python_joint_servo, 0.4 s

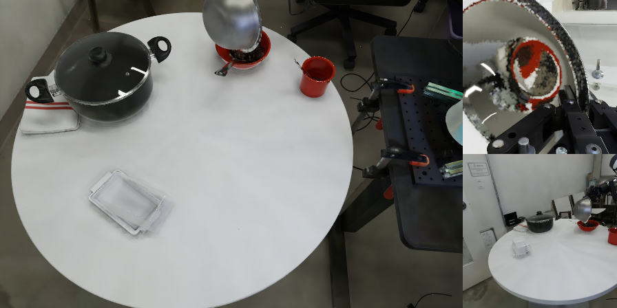R joints -88 50 49 -110 47 134 -40, 583 -280 248, 68 63 -38, 27 26 93, 10. Camera 539 467 814, 3 -46 -89, -100 -7 1
arm.servo_j([-1.533, 0.867, 0.859, -1.923, 0.825, 2.331, -0.704])
arm.gripper.move(0.010)

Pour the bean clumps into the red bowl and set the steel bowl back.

arm.servo_j([-1.012, 0.547, 0.631, -1.924, 0.484, 2.561, -0.045])
arm.gripper.move(0.000)
